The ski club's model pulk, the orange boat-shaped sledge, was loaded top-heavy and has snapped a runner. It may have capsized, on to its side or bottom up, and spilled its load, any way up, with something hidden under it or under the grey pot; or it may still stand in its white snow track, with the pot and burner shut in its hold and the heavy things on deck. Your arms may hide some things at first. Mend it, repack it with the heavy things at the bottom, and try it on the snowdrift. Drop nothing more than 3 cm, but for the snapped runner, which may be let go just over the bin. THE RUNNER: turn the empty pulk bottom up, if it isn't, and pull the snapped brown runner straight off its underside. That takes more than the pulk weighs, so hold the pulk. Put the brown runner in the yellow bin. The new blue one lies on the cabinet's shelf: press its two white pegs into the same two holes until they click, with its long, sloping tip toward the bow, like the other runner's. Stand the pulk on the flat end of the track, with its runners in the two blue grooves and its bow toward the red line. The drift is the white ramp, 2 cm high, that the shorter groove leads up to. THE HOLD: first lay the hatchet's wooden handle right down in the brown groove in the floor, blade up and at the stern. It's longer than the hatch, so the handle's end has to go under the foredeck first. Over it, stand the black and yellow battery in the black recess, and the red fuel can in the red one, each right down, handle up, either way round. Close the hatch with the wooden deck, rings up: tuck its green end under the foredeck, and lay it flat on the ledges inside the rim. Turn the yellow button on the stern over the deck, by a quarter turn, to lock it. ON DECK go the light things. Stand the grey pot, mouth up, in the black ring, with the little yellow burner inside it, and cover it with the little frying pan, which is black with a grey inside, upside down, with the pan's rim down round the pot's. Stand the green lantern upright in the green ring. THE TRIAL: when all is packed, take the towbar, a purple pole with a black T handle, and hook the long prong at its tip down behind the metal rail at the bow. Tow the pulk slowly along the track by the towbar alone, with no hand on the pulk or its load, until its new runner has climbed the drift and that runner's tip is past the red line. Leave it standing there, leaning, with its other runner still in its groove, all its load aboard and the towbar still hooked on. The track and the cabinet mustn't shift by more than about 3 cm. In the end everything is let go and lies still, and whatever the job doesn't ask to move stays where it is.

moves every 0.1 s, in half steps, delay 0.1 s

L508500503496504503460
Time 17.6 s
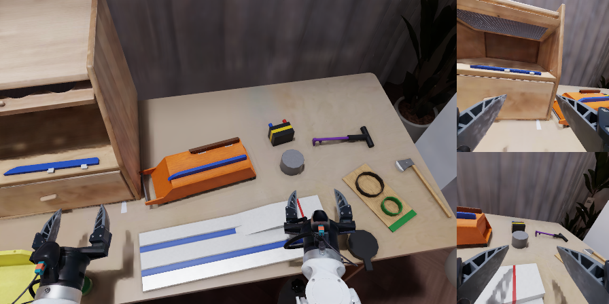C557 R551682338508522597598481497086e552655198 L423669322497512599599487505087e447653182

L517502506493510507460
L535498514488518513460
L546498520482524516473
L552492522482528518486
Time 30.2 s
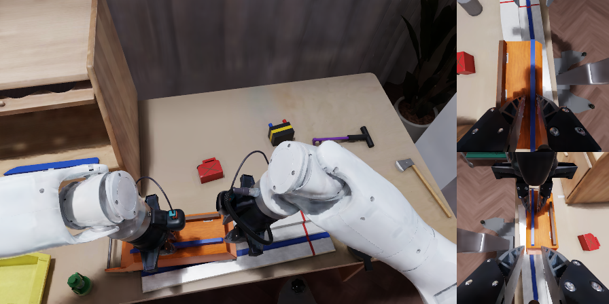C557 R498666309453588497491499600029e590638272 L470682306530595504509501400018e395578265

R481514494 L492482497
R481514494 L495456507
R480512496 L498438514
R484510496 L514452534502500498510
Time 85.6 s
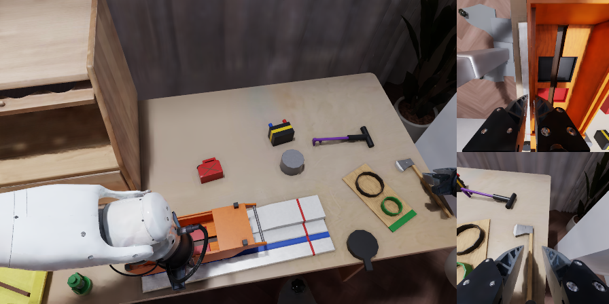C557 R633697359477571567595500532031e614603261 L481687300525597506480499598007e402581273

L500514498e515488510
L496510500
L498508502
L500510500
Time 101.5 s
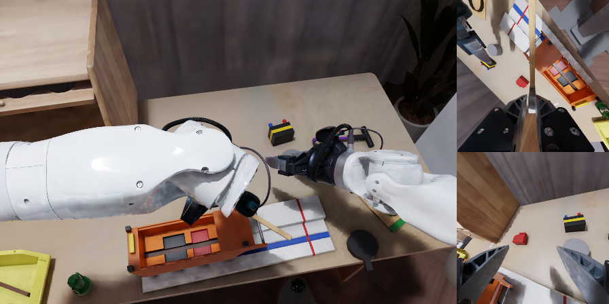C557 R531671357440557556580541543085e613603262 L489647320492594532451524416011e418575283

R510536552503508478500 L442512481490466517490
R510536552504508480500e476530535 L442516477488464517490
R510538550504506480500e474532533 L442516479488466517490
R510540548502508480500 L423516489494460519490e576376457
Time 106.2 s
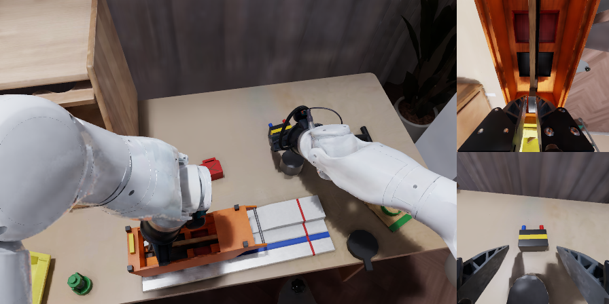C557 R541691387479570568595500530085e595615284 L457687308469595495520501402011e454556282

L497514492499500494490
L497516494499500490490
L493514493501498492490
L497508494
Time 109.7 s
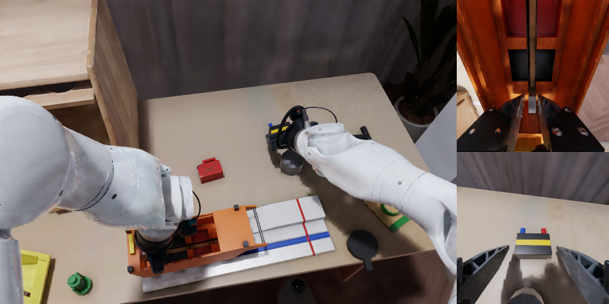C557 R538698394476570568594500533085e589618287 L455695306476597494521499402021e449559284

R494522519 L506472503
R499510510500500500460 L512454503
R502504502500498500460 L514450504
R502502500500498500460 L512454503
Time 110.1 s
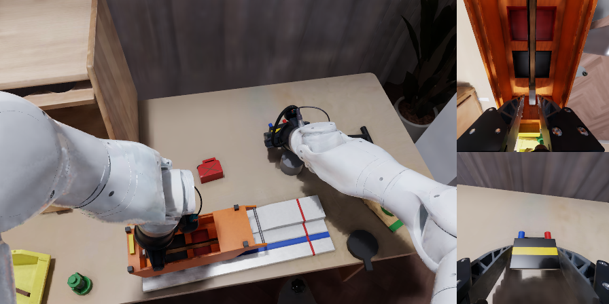C557 R537701396476570568594499534062e584620290 L457687306476597494521499402021e449555282

R502500500500500502460 L510462503
R502500500500500500460 L506476501
R502502498498500500460 L504480500e489488493
L502480498e487488492
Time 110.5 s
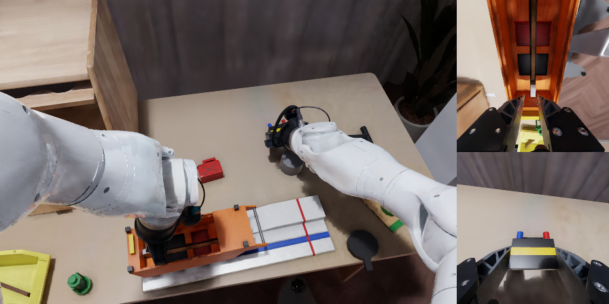C557 R537701396476570568594500534062e584620290 L458681307476597494521499402021e449551279

L504482500
L502484500
L502484500
L502482500
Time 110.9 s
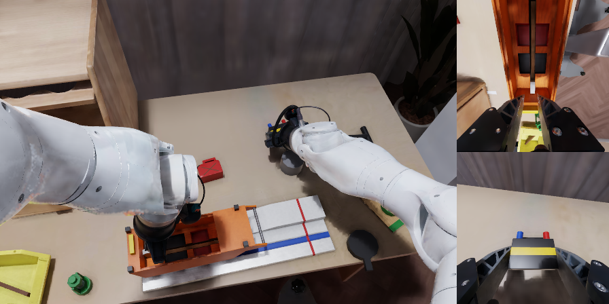C557 R537701396476570567594500534062e584620290 L458678307476597494521499402021e448548277

L502482500
L502490500
L502496500
hold
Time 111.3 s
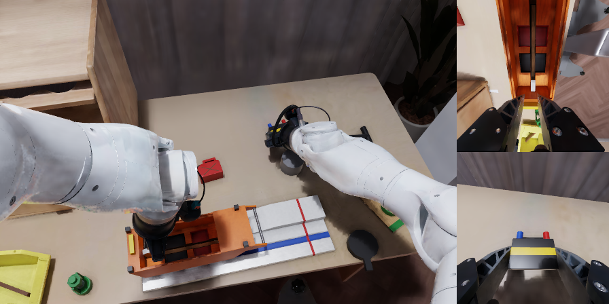C557 R537701396476570567594500534062e584620290 L458676307476597494521499402021e448547276

hold
R500486500 L505490505502510498540
R498472498502500502490 L509484509504518497540
R485452488507494509490 L513474512507526495536
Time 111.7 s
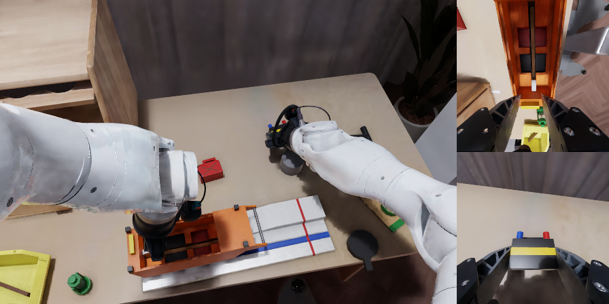C557 R538701394476571566594500534062e586619289 L459675308477597498514501401054e448545275

R472434484512488516490 L514468516509534495518
R460430477515484522490 L516464518509536495507
R455434470517482524490 L516466516507534495500
R470458478512488518490 L509478509504522497500e484484484
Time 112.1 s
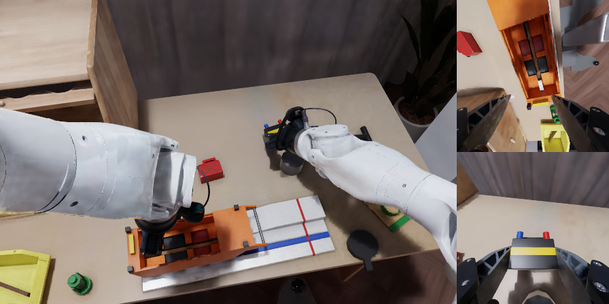C557 R531691388460562567589509544062e594616284 L462668312481598509488507401071e447540270

R470460478512488518490 L509478509507522495500e480486483
R459448471515482522490 L515472512507530495500
R466456478512486518490 L511478509504522497500
R468456478512488518490e517506478 L511478509504522497500
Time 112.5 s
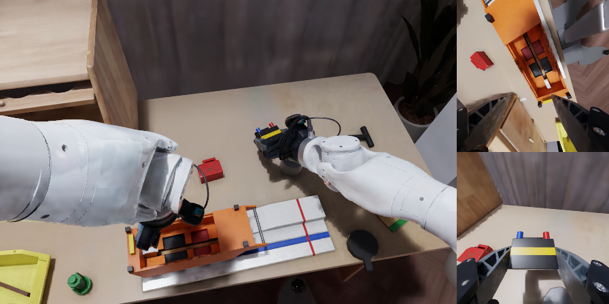C557 R525686381447554565583517554062e599616279 L464664314486598516472511405071e445537266

R457446469517484524490e519508474 L512472514507530495500
R467456476514488520490 L507476511506520497500
R471460474512486518490 L507478511506520497500
R459446469515482522490 L512472514507530495500e474490481
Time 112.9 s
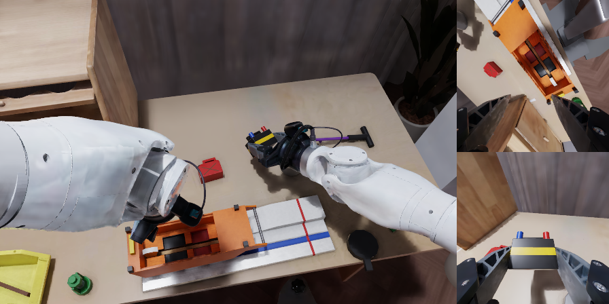C557 R517679373432539562572524565062e602617275 L467658317494597523452517414071e442534262

R466454478512488518490 L507478511504522497500e476492485
R469456476514488518490 L509478509505522495500
R462446467517482524490 L512472514507530495500
R467456474512486518490 L506478513506520497500
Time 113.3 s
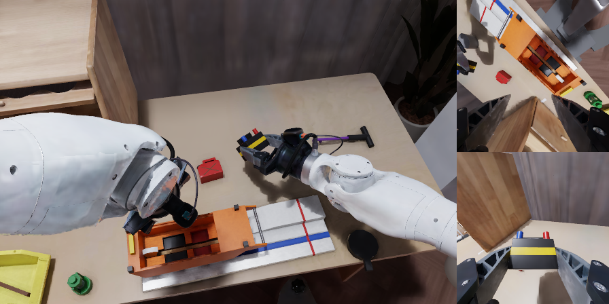C557 R511674366422526556562527573062e603617274 L469654320501596527438522425071e439533259

R469456476512488518490 L509478511506522497500
R460444467515484524490 L512472514507530495500
R467456474512488518490 L507478511504520497500
R467456474512486518490 L506478513506520497500
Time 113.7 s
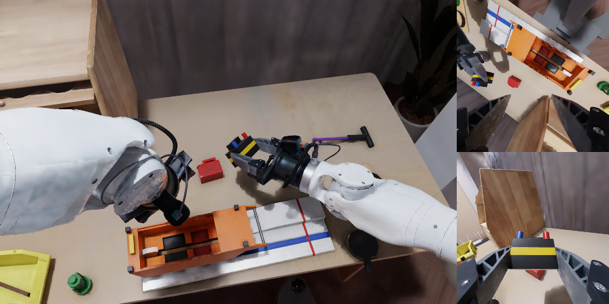C557 R505668359414513549550530581062e603619272 L471649322509595530425527439071e435531255

R456444462517482524490 L512470518509530495500
R465456474514488520490e493520495 L508476515507522495500e473502491
R467458472512486520490e490524497 L508476515507520495500e471504492
R460448465515482524490 L514472516507530495500
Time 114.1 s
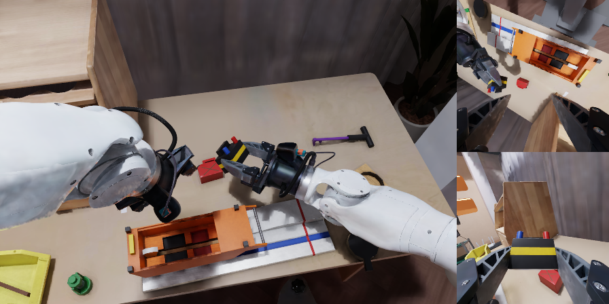C557 R499662352409500541539529587062e602621272 L473645324517593532417532454071e431531253

R467456474512488520490 L510476515504522497500
R467456474512488520490 L506474517506520497500
R464450467513484522490 L510472517509528495500
R467456472512486520490 L508476515507520495500
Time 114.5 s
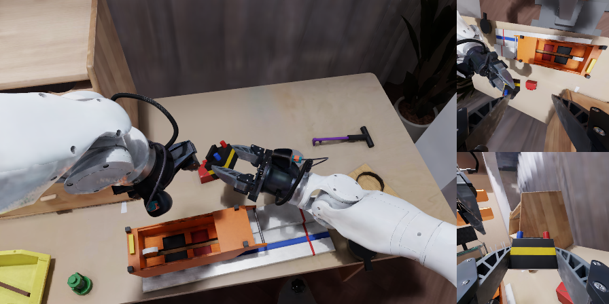C557 R492656344406485529524527593062e600625273 L476640327527591532411536473071e428532252

R474462479510490517490 L506480513504516497500
R476464481510492515490 L507482511504518497500
R478464483510492513490 L506482513504516497500e476512501
R483468488508494513490 L505486509504512497500
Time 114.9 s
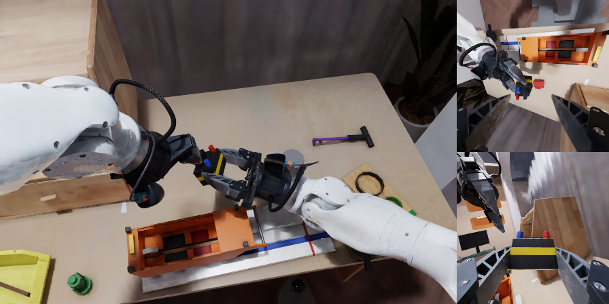C557 R488652339405476521515525596062e597628274 L477636329533589531409538486071e424533252

R485470490507496511490 L505488507502510496500
R489476495505496507490 L503494504
R487470490509494511490 L505490509502510498500
R482466486510492515490 L507484509504518497500
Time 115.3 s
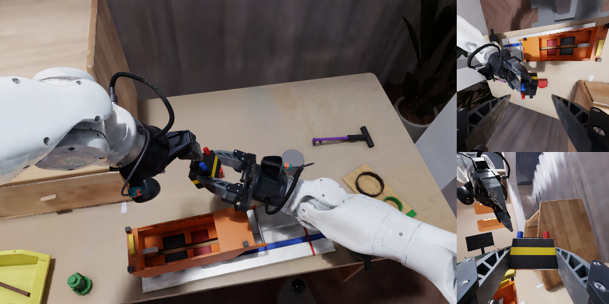C557 R485649336406469516509523597062e595629274 L478634330537588529409540495071e421534252

R485472490507496511490 L505488509504510498500
R494480499503500504490 L501496506
R500482504
R500484504
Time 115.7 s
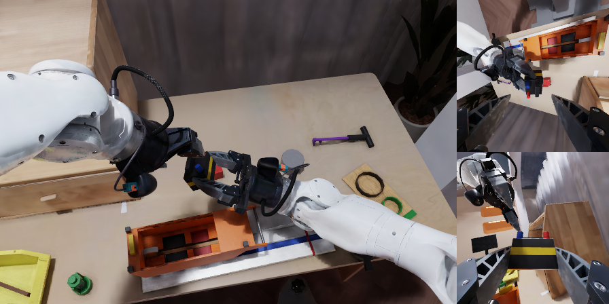C557 R484648335407467515507523597062e594630275 L479633331538588529409541498071e421535252

R500484504
R500482504
R500486502
R500490502
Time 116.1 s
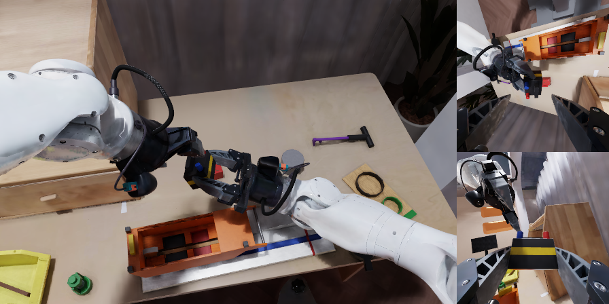C557 R484647336407466515507522597062e594630275 L479633331538588530409541498071e421535252

R500496500
hold
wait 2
L510520503500498502500
L519538506501498506500
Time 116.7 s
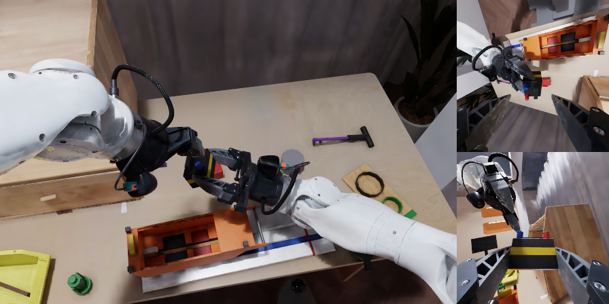C557 R484646336407466514507521597062e594630275 L480634332537588530408540497071e422535254

L516530502
L512524503
L511528507
L511528507
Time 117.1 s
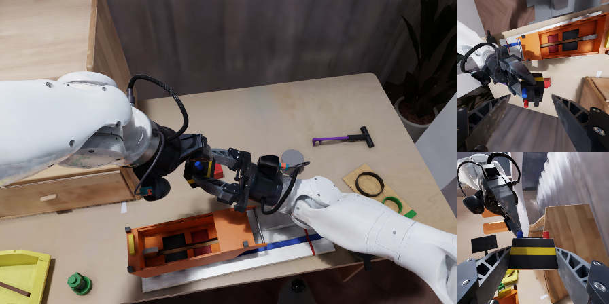C557 R484646336407466514507521597062e594630275 L482640333535588530408538497071e425536258

L509520507
L507516507
L505512505
L503512504
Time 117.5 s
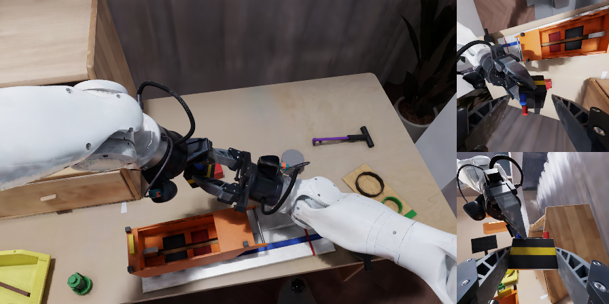C557 R484646336407466514507521597062e594630275 L484644334535589530408538497071e426538262

L505512505
L505512505
L505510505
L502506504500500502460
